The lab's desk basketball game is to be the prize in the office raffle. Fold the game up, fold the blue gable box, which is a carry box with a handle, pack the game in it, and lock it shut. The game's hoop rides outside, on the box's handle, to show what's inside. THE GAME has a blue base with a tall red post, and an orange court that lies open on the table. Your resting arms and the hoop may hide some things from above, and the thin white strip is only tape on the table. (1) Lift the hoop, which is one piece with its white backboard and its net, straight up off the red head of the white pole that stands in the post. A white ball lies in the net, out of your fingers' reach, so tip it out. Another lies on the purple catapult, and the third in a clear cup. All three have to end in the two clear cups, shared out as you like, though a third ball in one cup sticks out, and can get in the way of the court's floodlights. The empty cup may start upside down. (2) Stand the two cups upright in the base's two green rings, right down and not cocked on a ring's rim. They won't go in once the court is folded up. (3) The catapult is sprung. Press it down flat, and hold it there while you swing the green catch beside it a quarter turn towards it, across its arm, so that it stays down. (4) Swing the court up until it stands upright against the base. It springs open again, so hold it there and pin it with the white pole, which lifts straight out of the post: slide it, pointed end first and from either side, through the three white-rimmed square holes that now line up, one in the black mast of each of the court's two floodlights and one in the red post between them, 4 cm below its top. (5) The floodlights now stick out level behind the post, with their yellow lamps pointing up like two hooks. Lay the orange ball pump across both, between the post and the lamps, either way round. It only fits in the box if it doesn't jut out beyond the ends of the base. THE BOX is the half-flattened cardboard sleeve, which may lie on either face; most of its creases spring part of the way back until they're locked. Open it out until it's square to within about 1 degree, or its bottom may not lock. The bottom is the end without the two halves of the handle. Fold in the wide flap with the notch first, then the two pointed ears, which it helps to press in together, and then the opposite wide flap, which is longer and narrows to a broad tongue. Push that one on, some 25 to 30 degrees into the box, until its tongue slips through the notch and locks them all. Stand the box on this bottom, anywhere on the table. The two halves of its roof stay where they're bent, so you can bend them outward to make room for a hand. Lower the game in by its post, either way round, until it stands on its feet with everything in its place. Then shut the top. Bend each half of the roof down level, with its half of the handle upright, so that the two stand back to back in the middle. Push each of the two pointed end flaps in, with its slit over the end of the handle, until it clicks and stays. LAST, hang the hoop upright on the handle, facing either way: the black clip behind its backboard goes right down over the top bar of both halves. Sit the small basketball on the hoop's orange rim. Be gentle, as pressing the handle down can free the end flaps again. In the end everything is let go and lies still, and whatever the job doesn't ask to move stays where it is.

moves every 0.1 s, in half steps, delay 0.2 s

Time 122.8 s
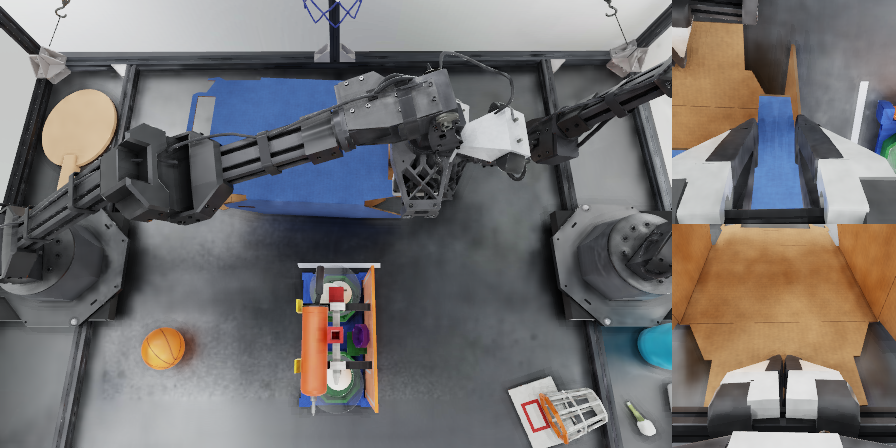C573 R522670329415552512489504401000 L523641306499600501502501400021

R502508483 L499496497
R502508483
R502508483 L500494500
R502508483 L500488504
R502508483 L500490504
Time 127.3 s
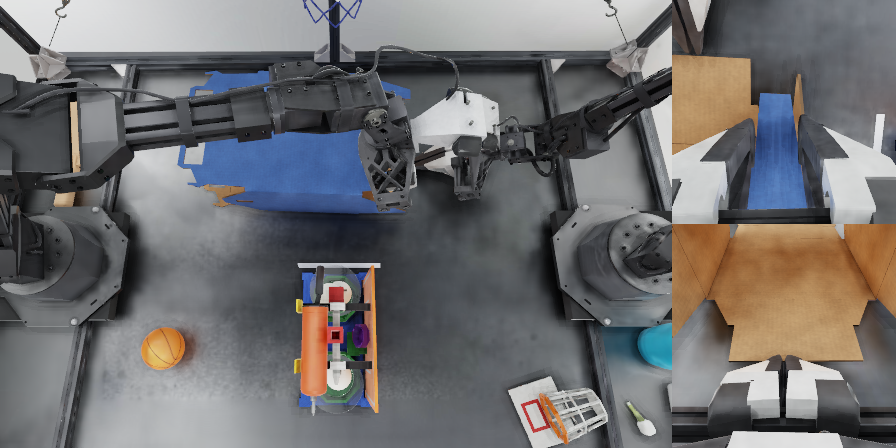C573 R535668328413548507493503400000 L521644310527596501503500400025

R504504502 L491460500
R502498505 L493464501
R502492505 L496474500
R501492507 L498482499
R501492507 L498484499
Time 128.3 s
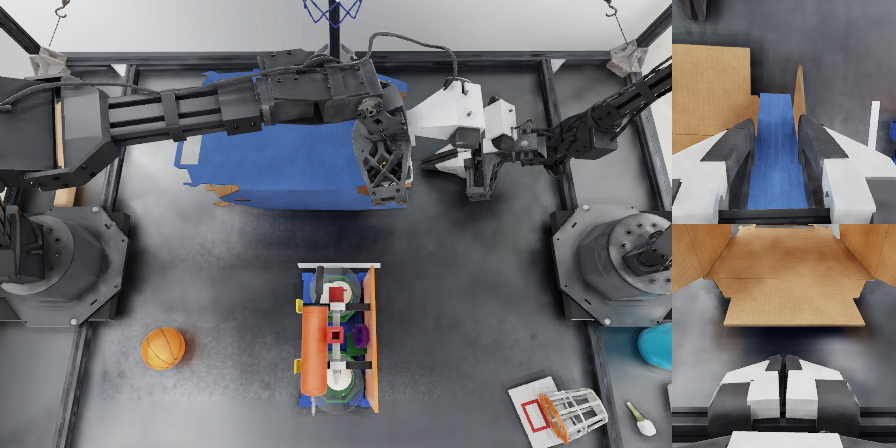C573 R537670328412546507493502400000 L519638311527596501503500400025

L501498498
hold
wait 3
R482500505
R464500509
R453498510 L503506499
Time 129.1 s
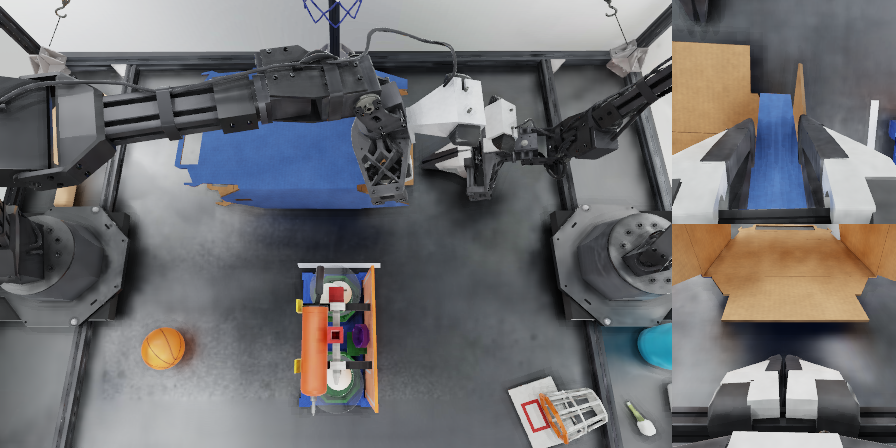C573 R536669329412546509492503400000 L519638311528596501503501400025

R450498507 L505512498
R466500506 L509524500
R483502503 L511536501
R491504500 L512544499
R493504501 L512552499
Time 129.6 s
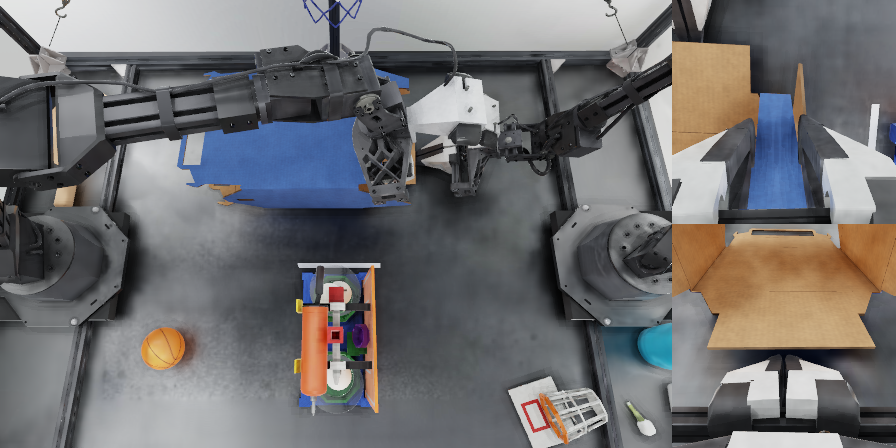C573 R531669330412546508492503400000 L520638311529596502503501400025

R493502501 L510548498
R493502501 L508544497
R494502499 L506534496
R494502499 L504528495
R507502499 L503524495
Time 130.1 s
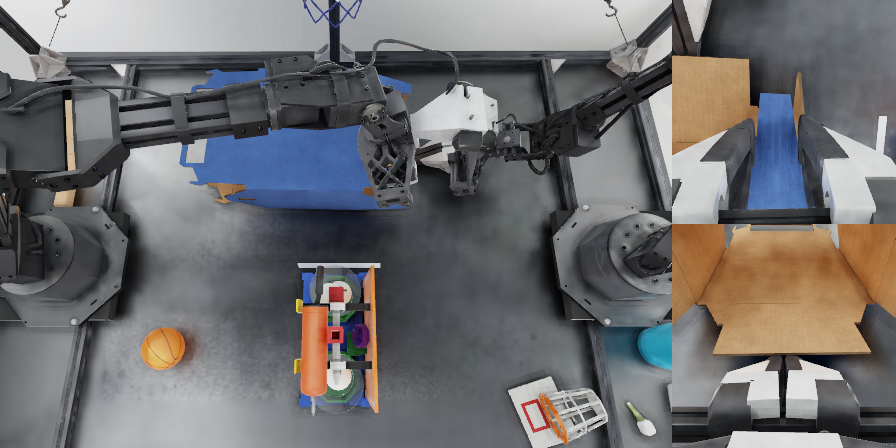C573 R530669331412546508492503400000 L522642311529596502504501400025

R521502499 L503522495
R547498505 L503522495
R571496510 L502518496
R556494509 L502514496
R530492503 L500512496
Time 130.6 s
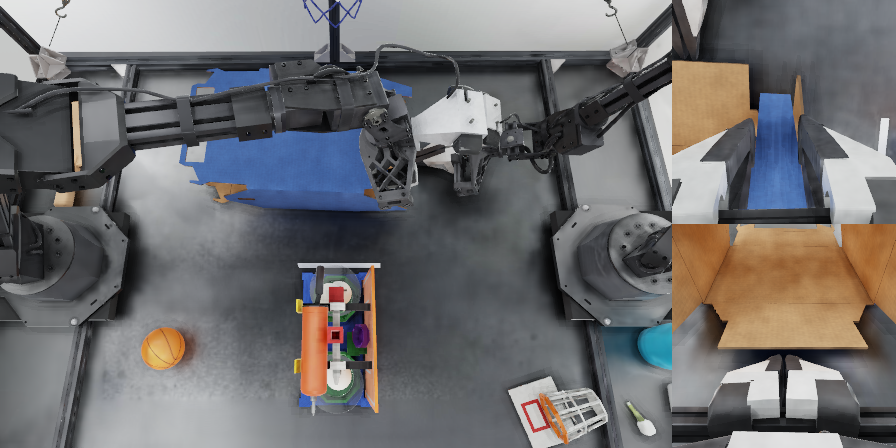C573 R536669332412546508493502400000 L522644311529596502504501400025

R510496494 L498508499
R507496495 L498504499
R506496496
R508496497
R507498499
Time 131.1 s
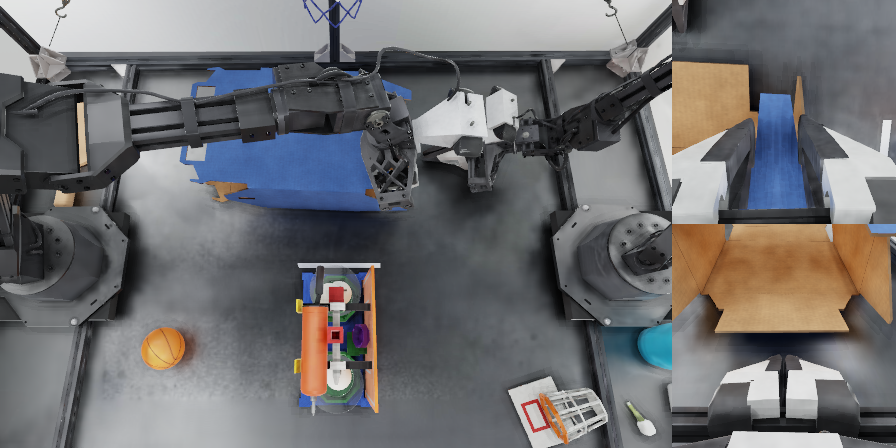C573 R538668332412546507493502400000 L522645311528596502503501400025

R504500500
hold
hold
hold
R505460512 L498500499500500500520
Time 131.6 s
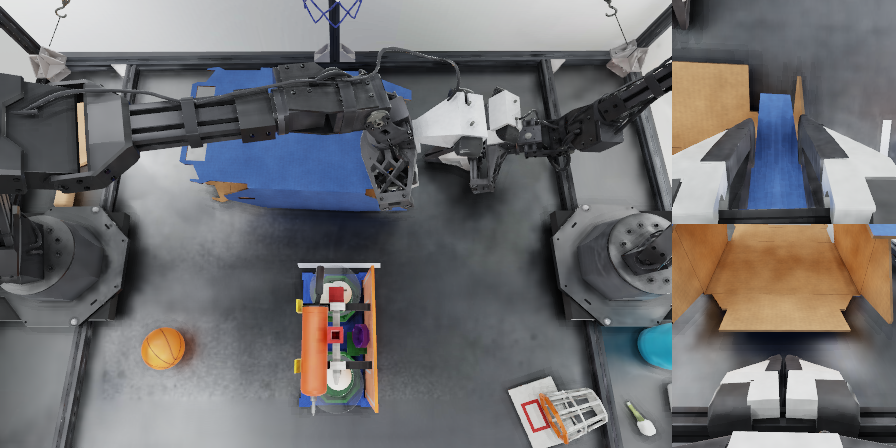C573 R539668332412546508493503400000 L522645311528596502503501400025

R509422522 L498500499500498500520
R509404531 L494466499500498500514
R507408530 L487434503
R491428536 L488428507
R479446539503498495500 L492428512502498492500
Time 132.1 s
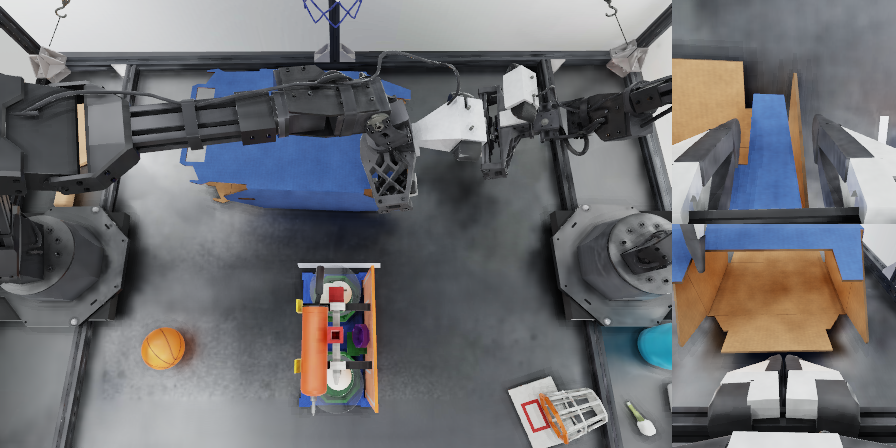C573 R540654335411546507492501400000 L521645310525597501503500400043

R454440553502500492500 L490444515501498489505
R432424567500500491500 L489456517501498489505
R417412573504504493500 L465464530500498487511
R416408575507508495500 L442470545499496484509
R442434550510506498500 L431468555499494479513
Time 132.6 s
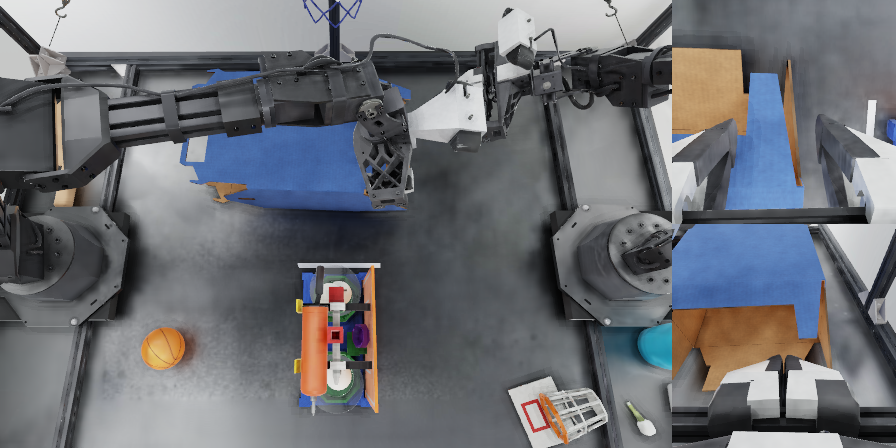C573 R530639348415552509489498401000 L517639310529596500501500400052

R467460526509502500500 L424472559499492479509
R484478514506500501500 L422474555501492480511
R486480511 L419476552501490480508
R487482509 L407478559504488478505
R487482509 L394480566507484477500
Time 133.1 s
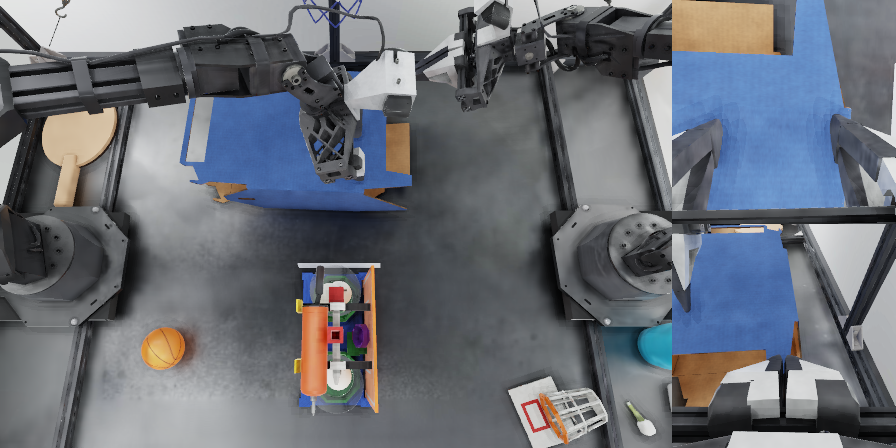C573 R526635352416553511488502401000 L500636320541591500503499400069

R488486505 L426484551503486484500
R492490503 L464488529502490492500
R496496500 L489494508
L496496503
L498494504
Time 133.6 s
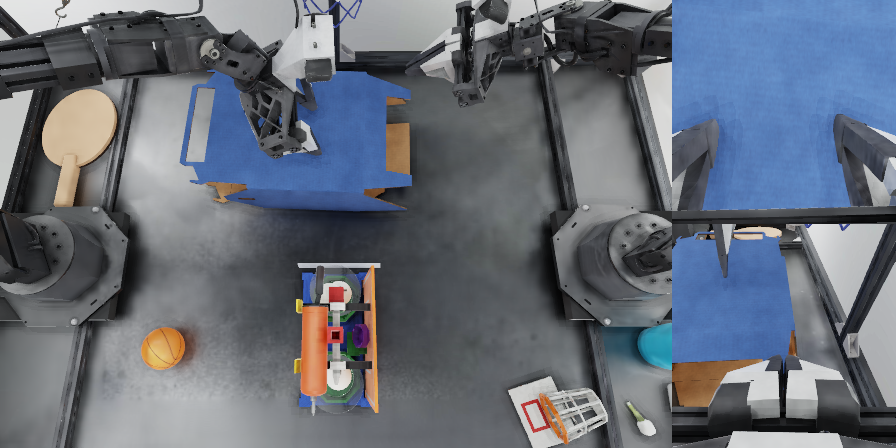C573 R525633352415552512488503401000 L488635328547588505509501400070

L498492504
L498494504
L499496502
hold
hold
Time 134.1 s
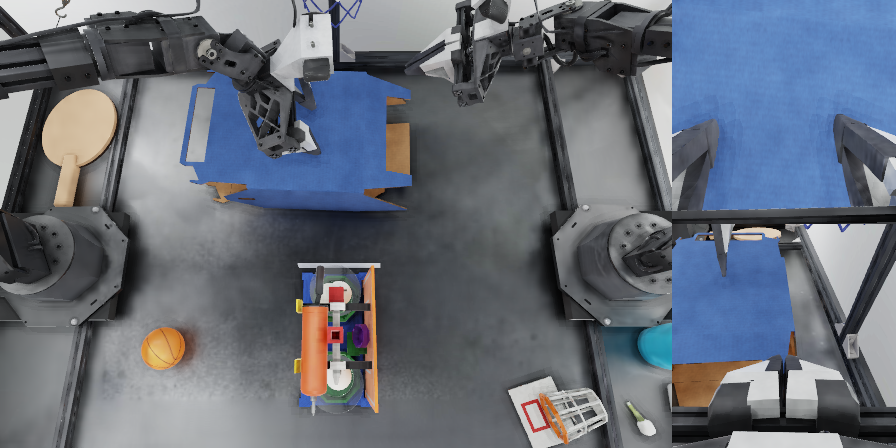C573 R525633352415552512488503401000 L488634328548587505509501400070

hold
L501516503
L499532502
L499536502
L499536502
L499532502
L498528504
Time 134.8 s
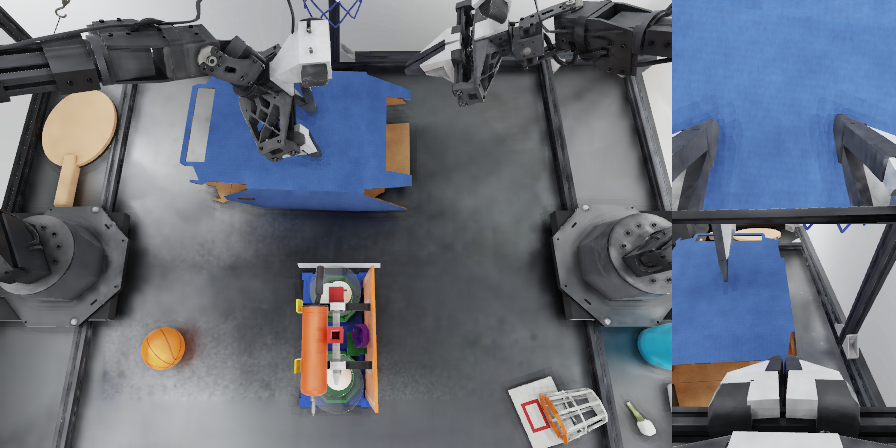C573 R525633352415552512487503401000 L488637327549587506510501400070

L498524504
L496522503
L497520510
L497516519
L499514524
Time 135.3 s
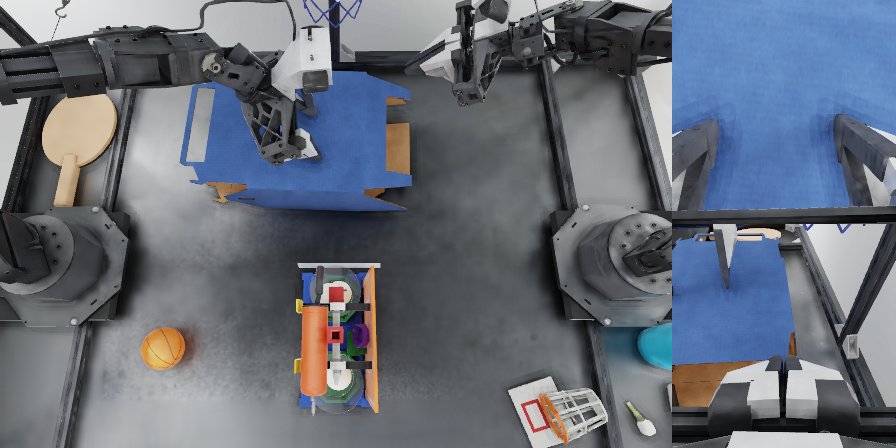C573 R525633352415552512487503401000 L489639328549587506509501400070

L499514529
L498512526
L497512519
L498512513
L498512513
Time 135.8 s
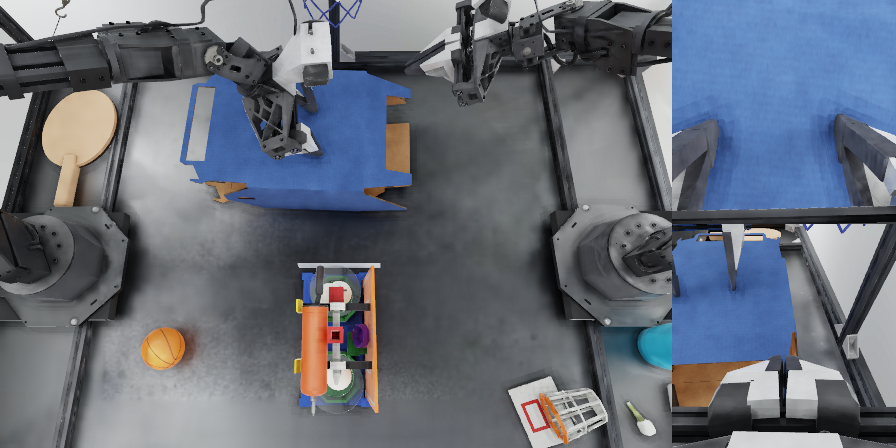C573 R525633352415552512487503401000 L489640330550587505510501400070

L498512513
L498512513
L498512508
L497510505
L496512505
L496512505
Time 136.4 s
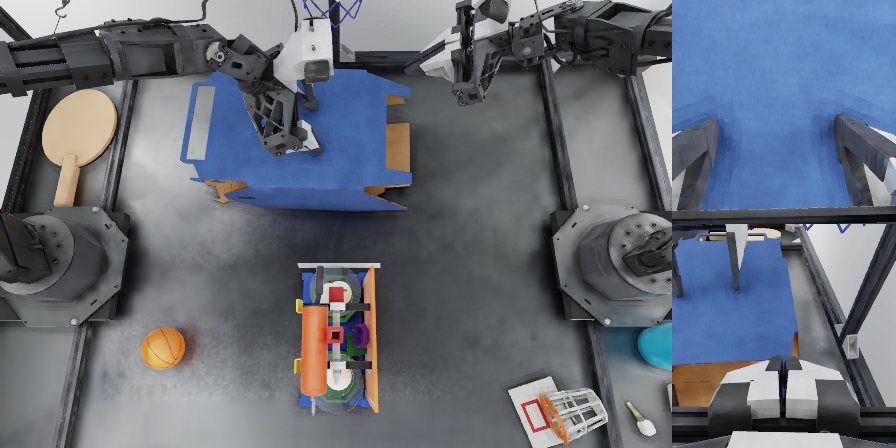C573 R525633352415552512487503401000 L489640331550587506510501400070

L496512505
L496510503
L496510503
L497512501
L496510503
L497512501
L497512501
L497512501
R497536501501502498500 L496512503
R496572500500502496500 L496512507
R497582496497502501500 L496512507
R496568494497500510500 L497512510
R493554496497500514500 L497512505
R491550500497502516500 L497512501
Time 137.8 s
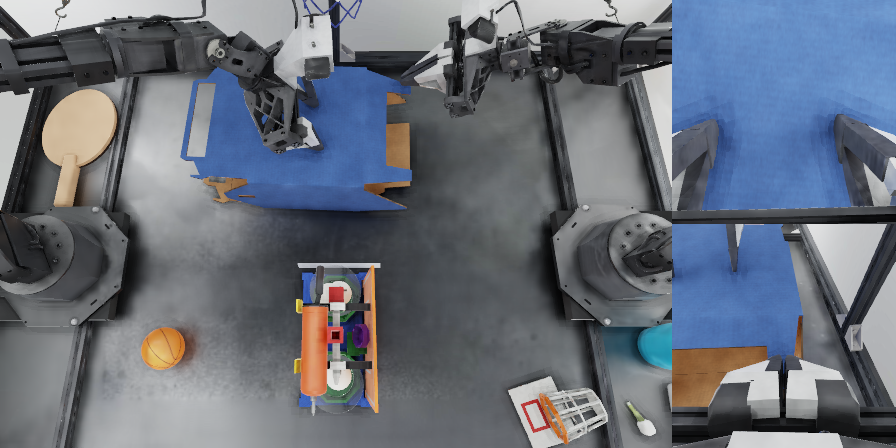C573 R523643352414549513488505401000 L489639333550587506510501401070

R490546502497504516500 L497512501
R487546500497504514500 L496510498
R481544497497502514500 L496512498
R476540495499500515500 L496512498
R468532493500498513500 L496512498
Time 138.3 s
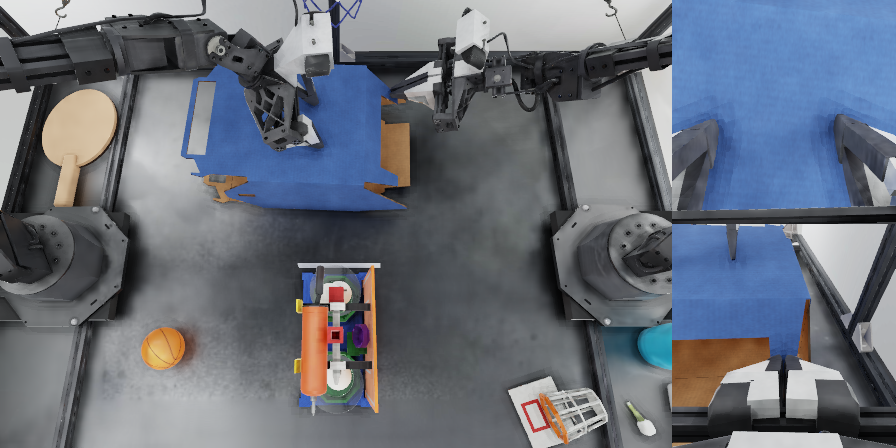C573 R520651353409539515486504401000 L489639333550587506510501401070

R463526493499498511500 L496512498
R459518498500498509500 L496512498
R455512496 L496510498
R470506497 L496512498
R482502496 L496510498
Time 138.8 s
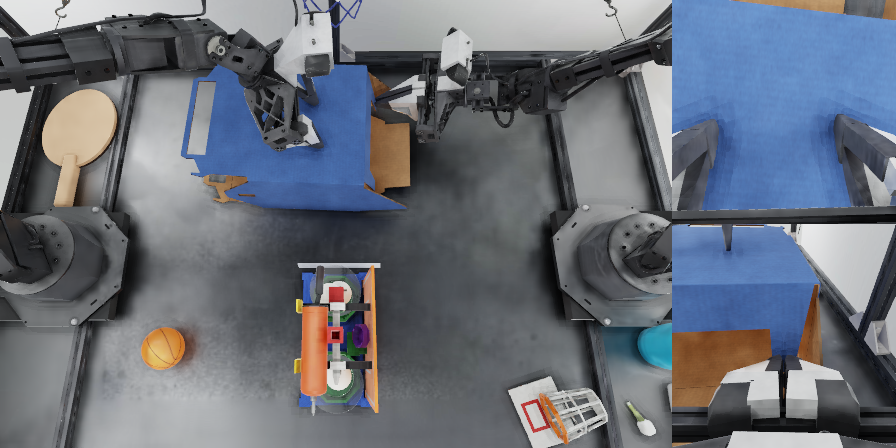C573 R513657353407532515485502401000 L489639333550587506510501401070

R531512491502496496500 L496510498
R574520485501492494500 L496512498
R607526486500492491500 L496510498
R619520494501494494500 L496512498
R592512498502492496500 L496512498
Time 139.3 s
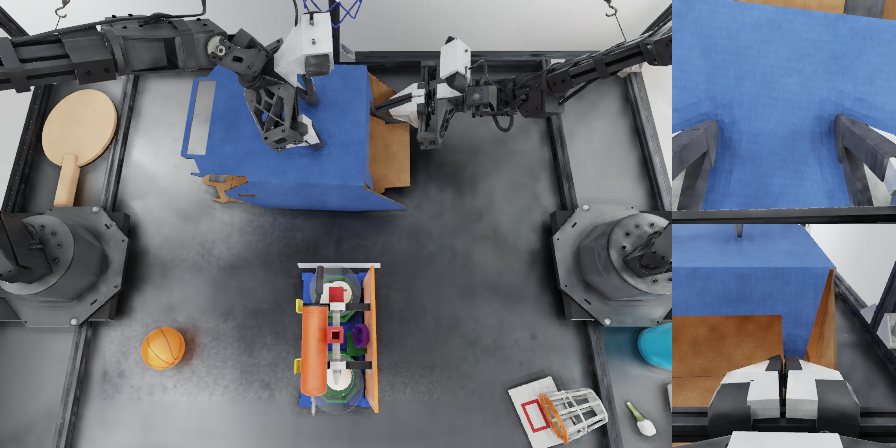C573 R520660351407535511489502401000 L489639333550587506510501401070

R562506501501490498500 L496510498
R538504510501486498500 L496510498
R527504522499484497500 L496512498
R520502559498476499500 L496512498
R518502587500468500500 L496510498
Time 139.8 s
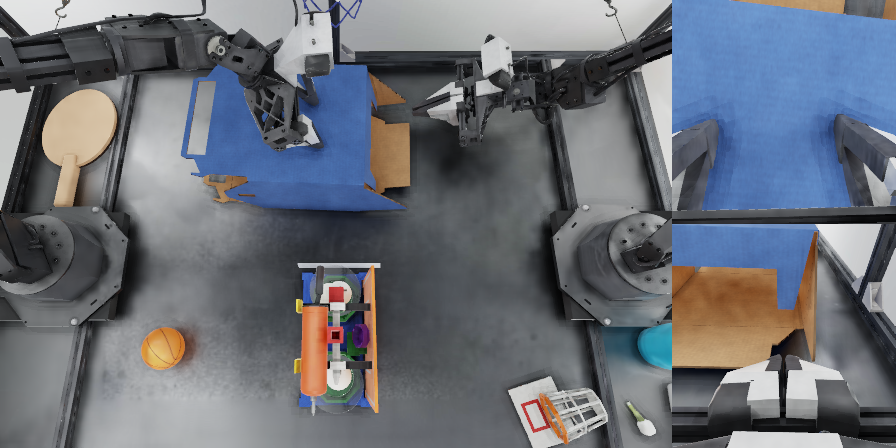C573 R534662353407537504497503400000 L489639333550587506510501401070

R491502564501476498500 L496510498
R461502530503486499500 L496512498
R437502500500490500500 L496512498
R433500492500492500500 L496510498
R455500491 L496510498
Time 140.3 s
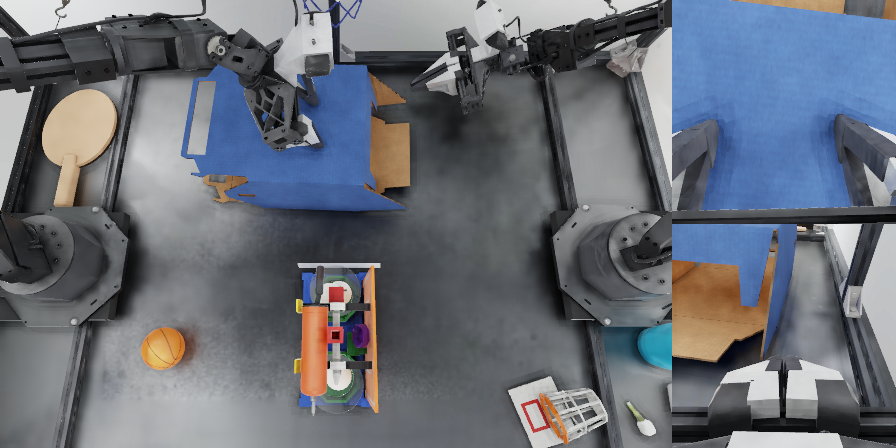C573 R528662364408537490512503401000 L489639333550587506510501401070

R478500496 L496510498
R493500492500504500500 L496512498
R495500487501506498500 L496510498
R493500463499508497500 L496510498
R490494448501510498500 L496512498
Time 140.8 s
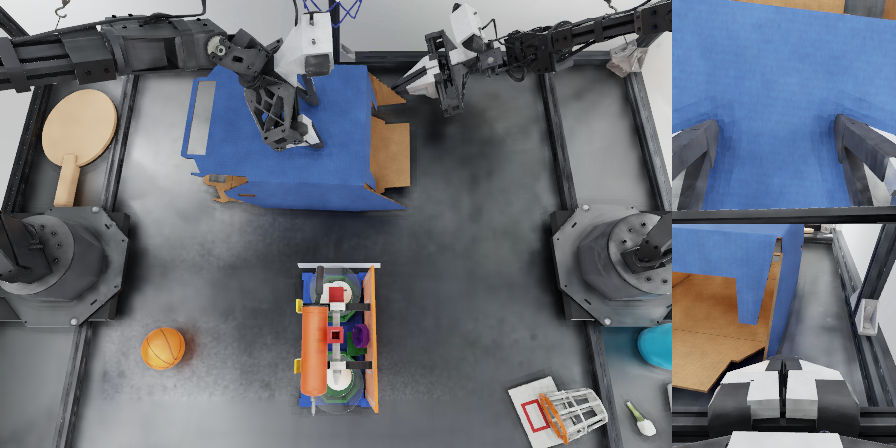C573 R524663363408538490511502401000 L489639333550587506510501401070

R482492442503512499500 L496512498
R476492439502512501500 L496512498
R467492444500510500500 L496510498
R464494451500510500500 L496510498
R453492455 L496510498
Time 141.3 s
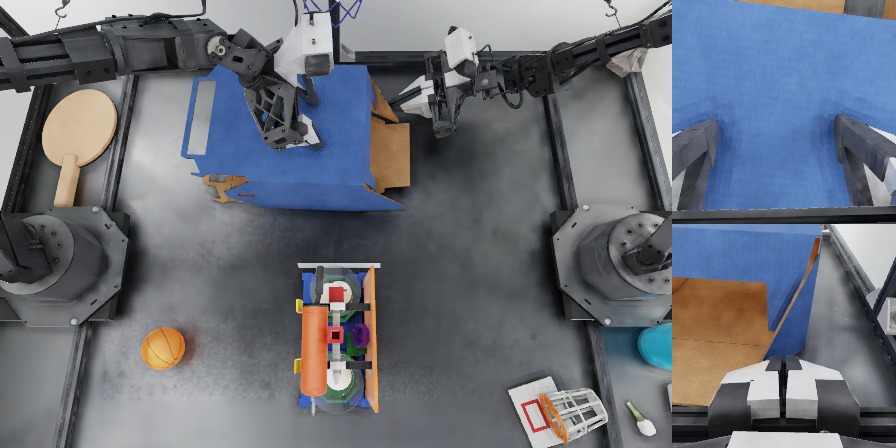C573 R519663353408539501500503400000 L489639333550587506510501401070

R448494457 L496510498
R464494469 L496510498
R483494480 L496512498
R532492480501502503500 L496512498
R575494474501506503500 L496510498
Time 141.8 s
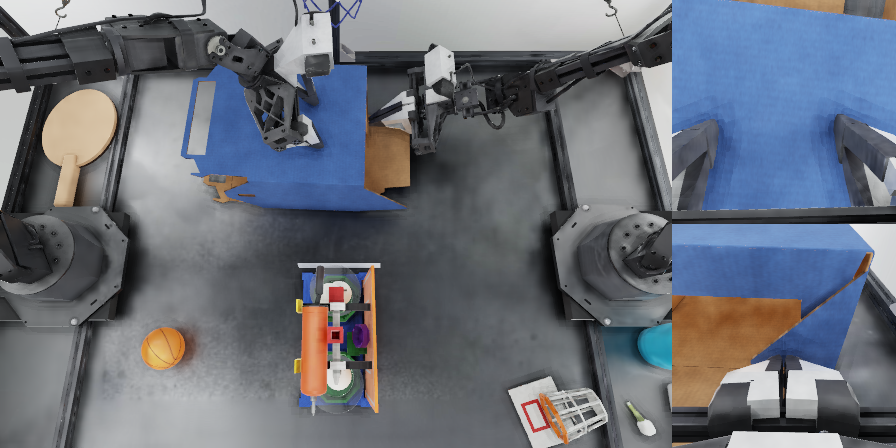C573 R512663347408539502499502400000 L489639333550587506510501401070

R602494470501510503500 L496510498
R613494478501512503500 L496510498
R589494468501510503500 L496512498
R564496460499508502500 L496512498
R534498439499508502500 L496510498
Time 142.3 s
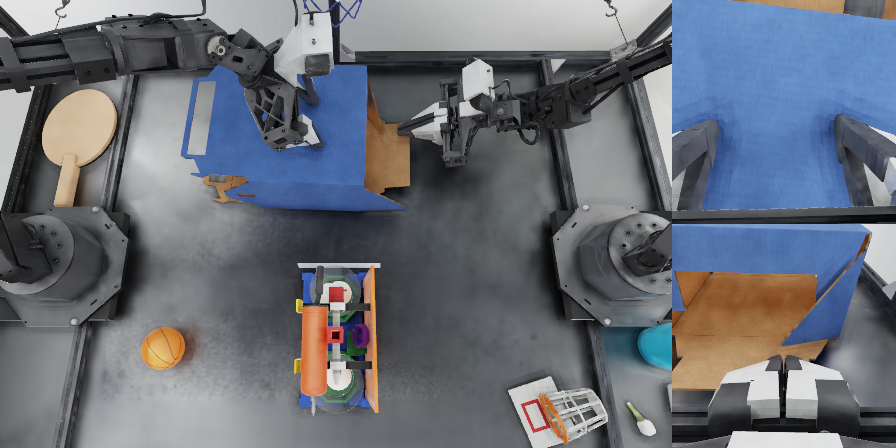C573 R530663342408538508493503400000 L489639333550587506510501401070

R519500425497510501500 L496510498
R508498402497512501500 L496510498
R502500383497512501500 L496512498
R501502376497514501500 L496512498
R504504377496514500500 L496510498
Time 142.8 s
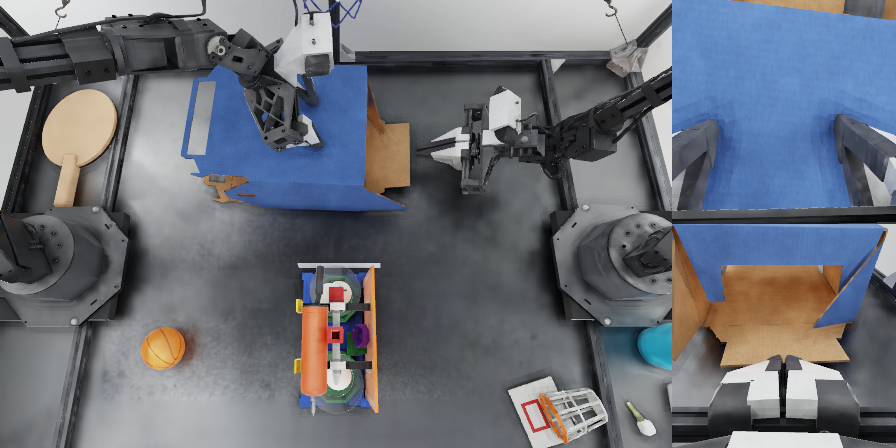C573 R533662326408537516484504401000 L489639333550587506510501401070

R508502379498516499500 L496512498
R511504383499516497500 L496510498
R512506421499510497500 L496510498
R516506468 L496510498
R520510505498506495500 L496510498
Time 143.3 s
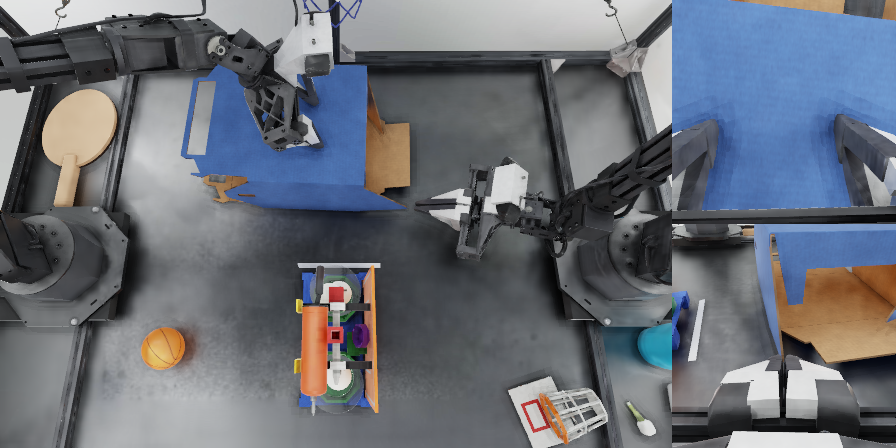C573 R531661300410535524476503403000 L489639333550587506510501401070

R518510504 L496510498
R515510501 L496510498
R513508500 L496510498
R512506499 L496510498
R507504499 L496510498
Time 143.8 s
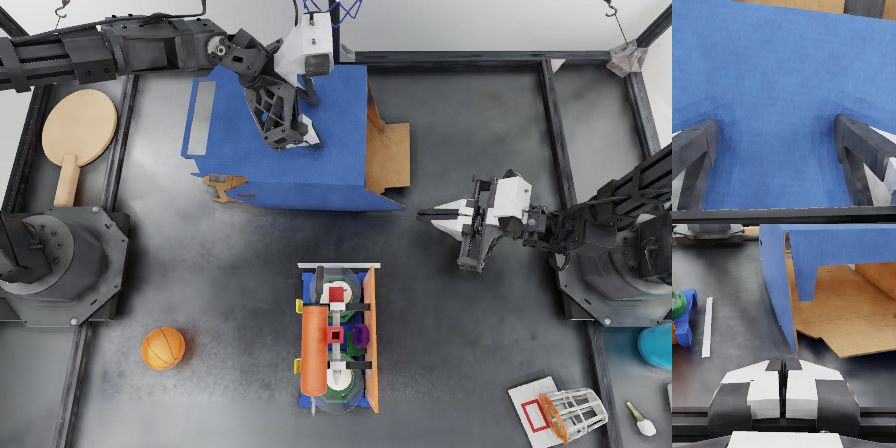C573 R532662301411537526473503404000 L489639333550587506510501401070

L496510498
L496510498
L496510498
L496512498
L496510498
R474500503500504500500 L496510498
R446500505500508500500 L496512498
R429496503501506503500 L496510498
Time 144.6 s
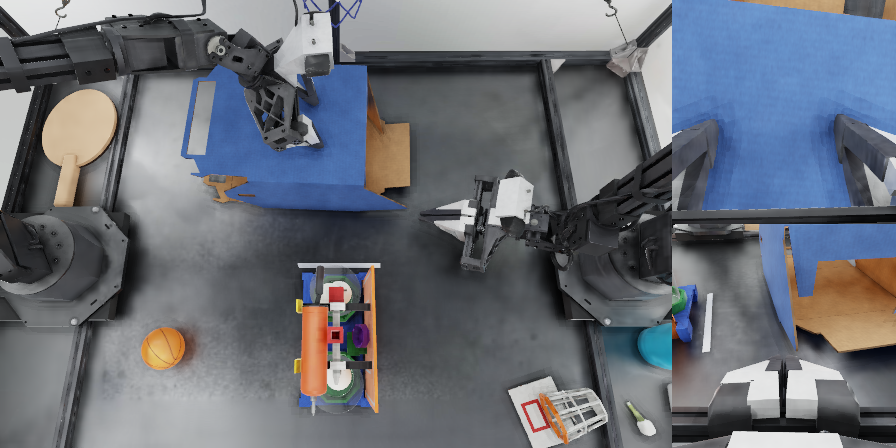C573 R533663301412539527472503404000 L489639333550587506510501401070

R427492500500504504500 L496510498
R447492503 L496510498
R467496504 L496512498
R480496508503496499500 L496510498
R486496515503494499500 L496510498
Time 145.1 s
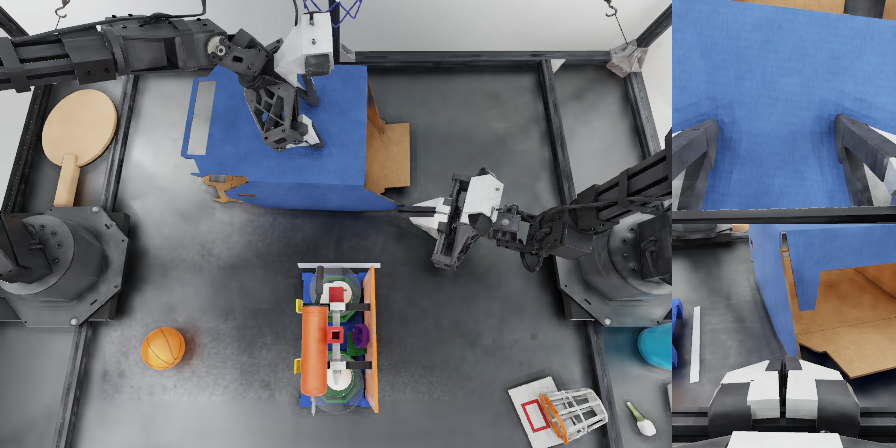C573 R523663302413539530469502405000 L489639333550587506510501401070

R484494537502492501500 L496512498
R482490551504488502500 L496512498
R476490557504484502500 L496510498
R471488559503482504500 L496510498
R461488552503482504500 L496510498
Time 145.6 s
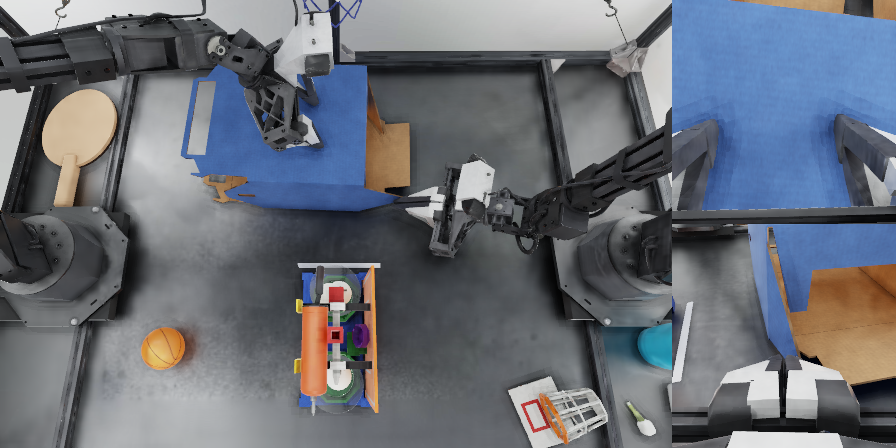C573 R522664309412541524475503403000 L489639333550587506510501401070

R455492547503484504500 L496510498
R447494541504488502500 L496510498
R441492534504492502500 L496510498
R457492524 L496510498
R473492514 L496510498
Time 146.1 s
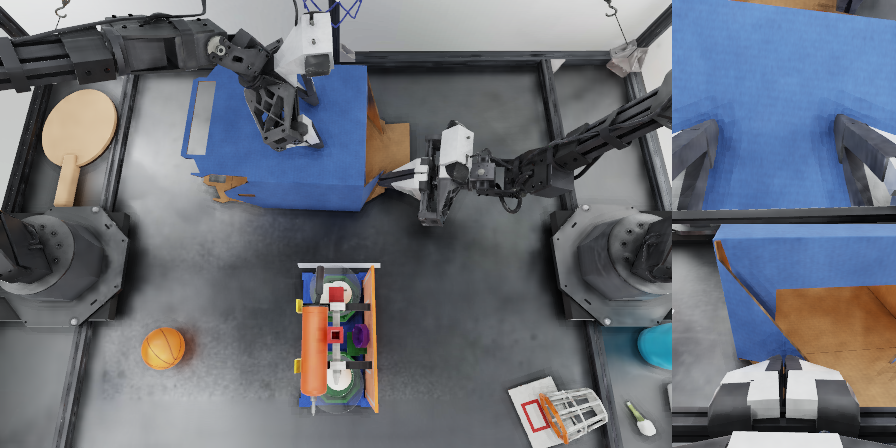C573 R514664318410540515485502401000 L489639333550587506510501401070

R522488513503496504500 L496510498
R565484514503492504500 L496510498
R595480520501490503500 L496510498
R603478517501488503500 L496510498
R584484515504488502500 L496510498
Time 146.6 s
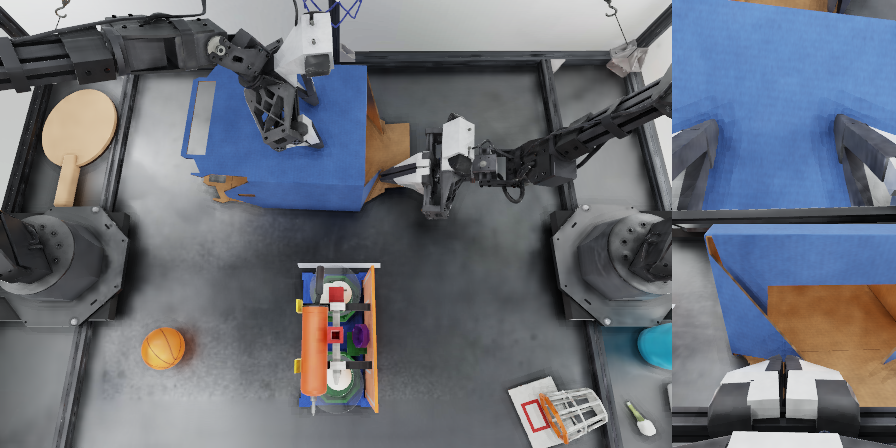C573 R522663321409540510490502401000 L489639333550587506510501401070

R567492513504490500500 L496510498
R540506518504492497500 L496510498
R523514529502496496500 L496510498
R512532544499498493500 L496510498
R506542561503498490500 L496510498
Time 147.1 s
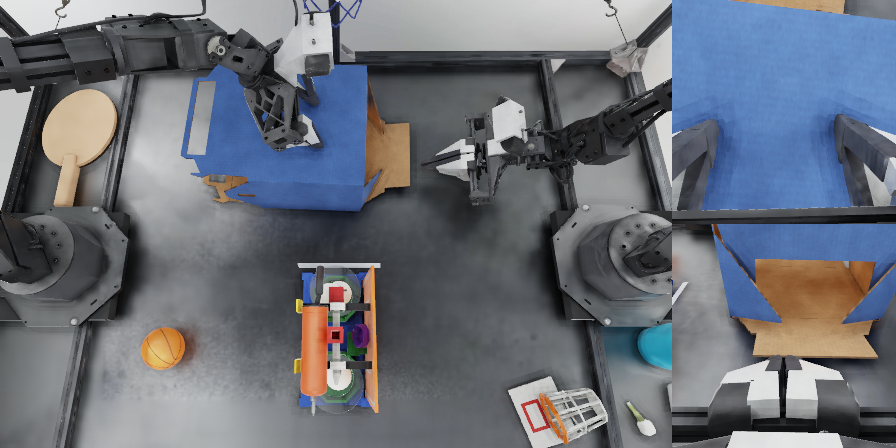C573 R537663324409541505495502400000 L489639333550587506510501401070

R502528550504500493500 L496510498
R499512529 L496510498
R494500513 L496510498
R493498510 L496510498
R493498510 L496510498
